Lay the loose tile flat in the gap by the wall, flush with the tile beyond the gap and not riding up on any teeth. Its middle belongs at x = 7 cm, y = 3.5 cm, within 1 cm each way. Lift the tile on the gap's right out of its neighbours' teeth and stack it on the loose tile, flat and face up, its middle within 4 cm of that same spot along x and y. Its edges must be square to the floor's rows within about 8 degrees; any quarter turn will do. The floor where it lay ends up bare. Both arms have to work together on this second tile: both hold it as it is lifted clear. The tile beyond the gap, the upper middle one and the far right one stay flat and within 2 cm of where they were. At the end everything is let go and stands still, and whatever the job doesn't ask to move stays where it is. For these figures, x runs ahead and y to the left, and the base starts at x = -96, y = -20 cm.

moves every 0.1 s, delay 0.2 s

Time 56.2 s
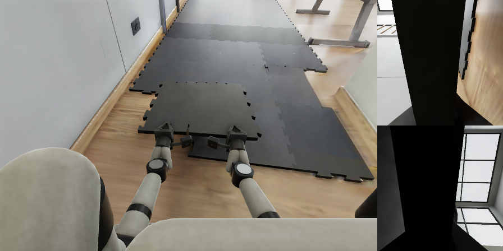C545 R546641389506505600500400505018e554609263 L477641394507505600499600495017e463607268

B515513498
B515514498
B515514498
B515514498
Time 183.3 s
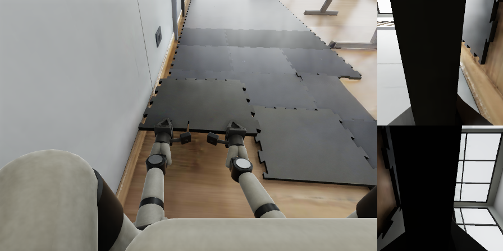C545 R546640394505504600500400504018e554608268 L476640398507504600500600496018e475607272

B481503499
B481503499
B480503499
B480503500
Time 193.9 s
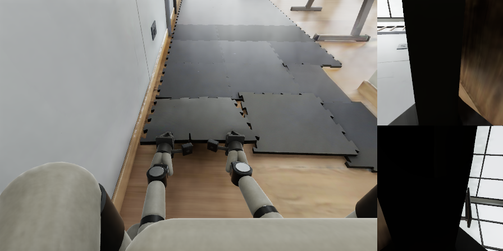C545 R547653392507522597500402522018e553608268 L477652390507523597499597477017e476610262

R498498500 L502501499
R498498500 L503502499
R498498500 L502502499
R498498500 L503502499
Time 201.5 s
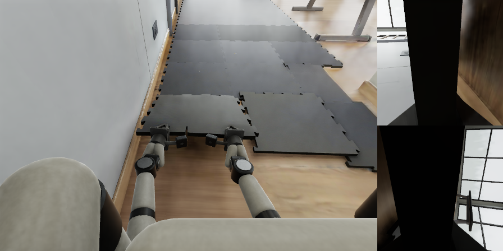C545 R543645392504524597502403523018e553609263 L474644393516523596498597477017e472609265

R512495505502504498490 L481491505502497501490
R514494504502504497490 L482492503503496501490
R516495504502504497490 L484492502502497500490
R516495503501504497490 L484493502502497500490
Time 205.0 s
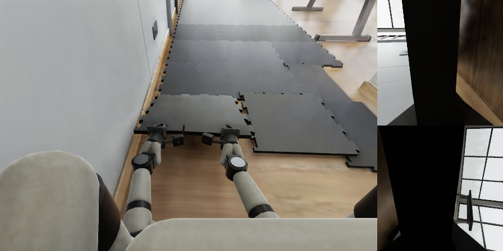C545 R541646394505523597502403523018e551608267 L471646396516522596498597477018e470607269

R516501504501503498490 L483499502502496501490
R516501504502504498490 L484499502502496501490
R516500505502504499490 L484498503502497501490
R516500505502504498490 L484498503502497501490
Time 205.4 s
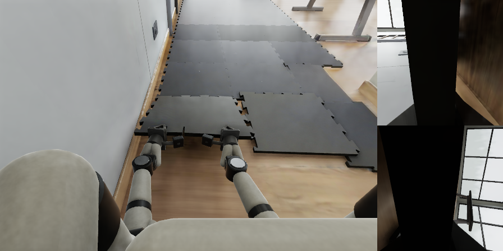C545 R541649394505524597501403524018e551608268 L471648396516523596499597477018e470607270

R517500505501504498490 L484497503502497501490
R517500504501504499490 L484498503502496501490
R517501504501504499490 L485499503502497501490
R517501504501504499490 L484498502501497501490
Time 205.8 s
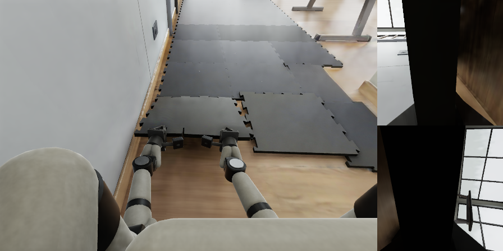C545 R540650394505523597501403523018e550607269 L471650397517522596499598478018e469606272

R517499504500504499490 L484496501501496501490
R517498503500504498490 L484496501501496501490
R517498503500504498490 L485496501501497501490
R518498503500504498490 L485496501501497501490
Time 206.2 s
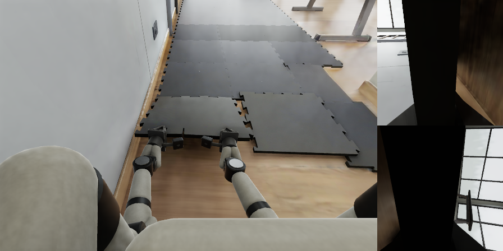C545 R540651394505522597501403522018e550607270 L471650397516522596499598478018e469606273

R517498503500504498490 L485496501501497501490
R518498503500504498490 L485496501501497501490
R518498503500504498490 L485496501501497501490
R517497503500504498490 L485496501501497501490
R517497503500504498490 L485496501501497501490
R518498503500504498490 L485496501501497501490
R518498503500504498490 L485496501501497501490
R518498503500504498490 L485496501501497501490
R518498505500504498490 L485496503501497501490
R518499506500504498490 L485497505501497501490
R518500507500504499490 L485498506501496501490
R518501507500504499490 L484498505501496501490
R517499506500504499490 L484497505500496501490
R517498506500504499490 L484495505500496501490
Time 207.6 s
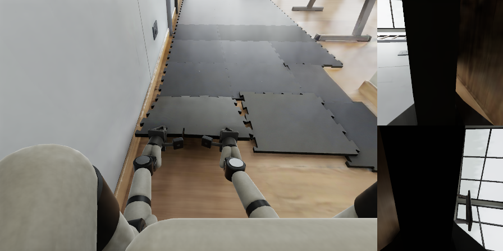C545 R540652395505522597501402522018e550606271 L471651397517521596499598479018e469605274

R517497506500504499490 L484495505500496502490
R517497506499504499490 L484495505500496502490
R517497506499504499490 L484494505500496501490
R517497506499504499490 L484494505500496501490
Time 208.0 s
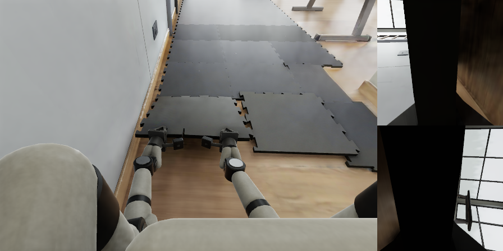C545 R540652395505522598501402522018e550606272 L471652397517521596499598479018e469605275

R517497506499504499490 L484494505500496501490
R517497506499504499490 L484494505500496502490
R517497506499504499490 L484495505500496502490
R517497506499504499490 L484494505500496501490
R517497506499504499490 L484494505500496501490
R517497506499504499490 L484495505500496501490
R517497506499504499490 L484495505500496502490
R517497506499504499540 L484494505500496501540
R517497506499504499540 L484494505500496501540
R517500505499504499540 L486497504499497501540
R500500500500500500540 L500500500500500500540
R500500500500500500529 L500500500500500500530 B500500500
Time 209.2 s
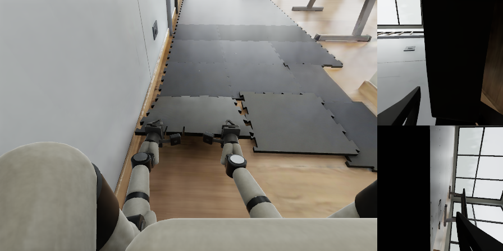C545 R542645398506514599500401514059e550606272 L467645401513516598498599484058e468604276

R501502499499500500516 L500500500500500500518
R501506499 L500504500498500500505
R501507500497500500500 L500505500
R501507500497500500500 L500505499
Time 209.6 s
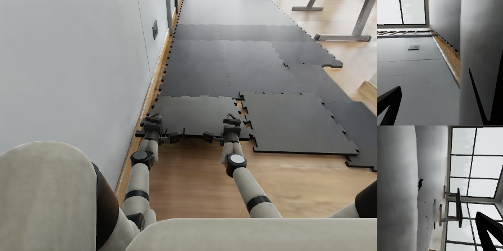C545 R542643398506512599500401512090e550606272 L467644401513514598498599486086e468604276

R501507499496500500500 L500504499
R501507499496500500500 L500505499
R501508499497500500500 L500505499
R501509499497500500500 L500506499
R499512499495500500500 L502510498496500500500
R499516498494500501500 L504514497495501500500
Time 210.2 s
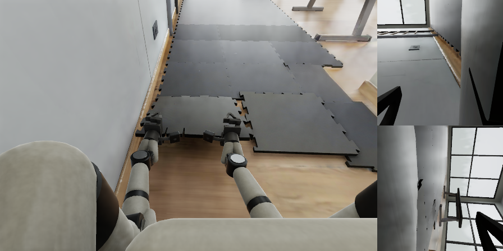C545 R542643398506512599500401512090e550606272 L467644401513514598498599486087e468604276

R498519498492500501500 L505516496494501499500
R497522497491500501500 L506517496494501499500
R496524497490500501500 L508519495493501499500
R496526497490500501500 L508521494493501500500
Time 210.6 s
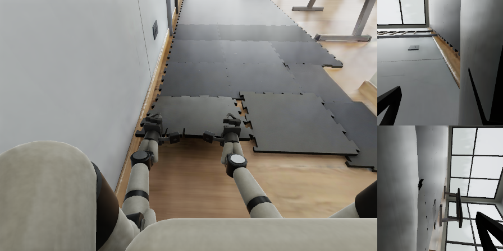C545 R542644397506513599500401513090e550606272 L467645401513515598498599485087e468604276

R495526497490499501500 L508521494493501499500
R494525496489499502500 L509521494493502499500
R496520497491500502500 L508516495494502499500
R497516498493500502500 L507513496495501499500
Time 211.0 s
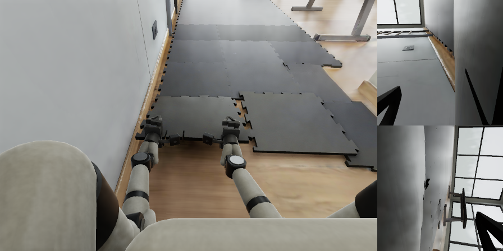C545 R542649397506519598500402519090e550606273 L467649400513519597498598481087e468604276

R496524495491500501500 L507521495492499500500
R496534493487499501500 L507530494488496501500
R496541491484499501500 L508535493486494501500
R497541491483499502500 L509535492486495500500
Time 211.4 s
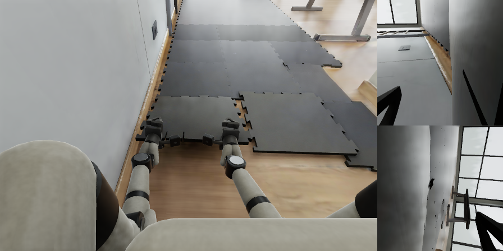C545 R542654396506525597500403525090e550605273 L466654400508526596497596474087e470604277

R498538492483500502500 L509533492485498500500
R499536492483500501500 L508529494485500500500
R501536491482501501500 L507527494485501500500
R501534491482501501500 L507526494485501500500
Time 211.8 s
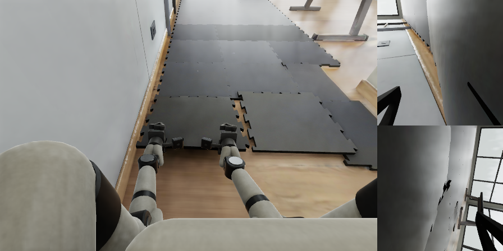C545 R540662396504539592501408539090e550604275 L467662399504541591497591460088e471603278

R501533492483500501500 L505526494485500500500
R500532492483500501500 L505525495486500500500
R500529492483501501500 L506521495487501499500
R500525492484501501500 L506518494487501499500
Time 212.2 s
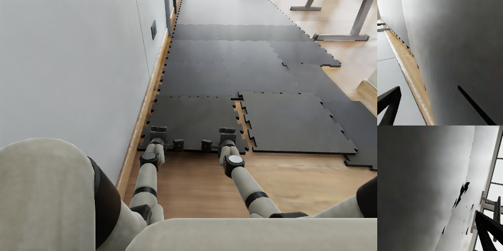C545 R541669395504553585502415553090e550603277 L468670398504555584496584445088e472602281

R500523491485501501500 L504517493487500500500
R500523490485500501500 L504517493487500500500
R500524490484500501500 L505517493487501499500e496494507
R501524489484501501500 L506518492487501499500e496493509
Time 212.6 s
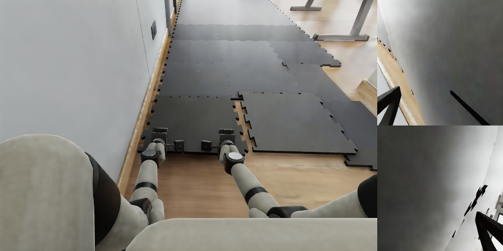C545 R540674394504564577502423564090e550602280 L468674397503566575496575434088e471600283

R501521486485501501500 L504515490488501500500
R500519484485501501500 L503512488488500500500
R500519482485500501500 L503513485488500500500
R500521479485500501500 L504515483487500499500
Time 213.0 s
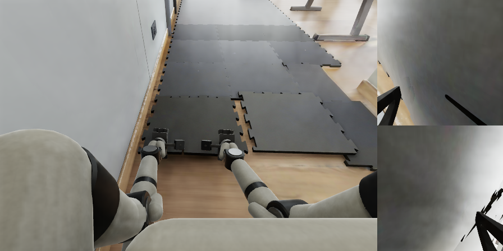C545 R541676394504572569503431572090e550601282 L468676396503573568495568427088e471599285

R500522477487500500500 L505515482490501499500
R499523475489500500500 L505514482492501499500
R499524473490500501500 L505516479493501499500
R498527470489500501500 L504517479493500499500
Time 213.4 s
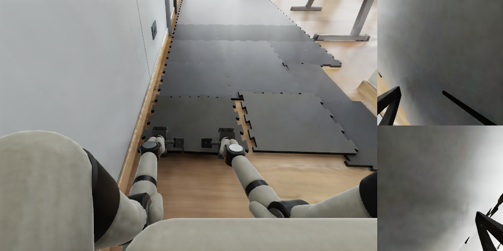C545 R541674393504576565503435576090e550601281 L467675395502578563495563422088e471600284

R498527470489500501500 L505516480493500499500
R500500500500500500500 L500500500500500500500 B500500500
R500500500 L500500500500500500500
R499502499 L501503497
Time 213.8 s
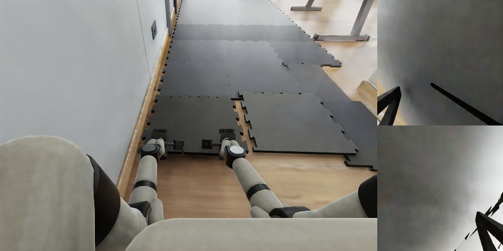C545 R541674391504576564504436576090e551602279 L467676393502579561496561421088e471601281

L502508492496500500500
R500502499 L502508492497500500500
R500502499 L502509492497500499500
R500502499 L502509492496500499500
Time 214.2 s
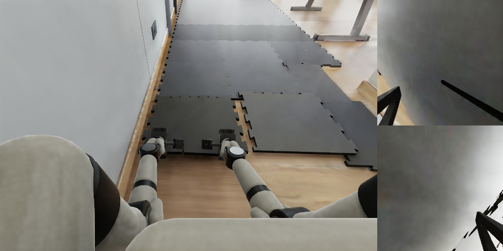C545 R541674391504575566504434575090e551603278 L467675394501578563496563422088e471601282

R500502499 L503509492496501499500
R500502499 L503507493497501499500
R500502499 L501506494
R499503499 L501504496
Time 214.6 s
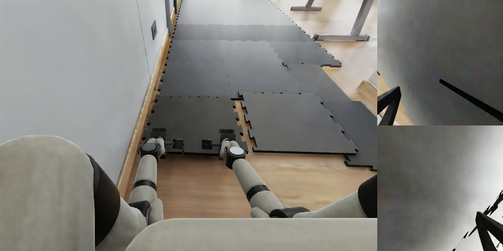C545 R541674391504575566504434575090e551603278 L466675394501578562496562422088e471601281

R499505495496500500500 L502504496
R498508492495500500500 L503505494498500500500
R498510489494500500500 L503505493
R497514486493499500500 L504505493498501499500
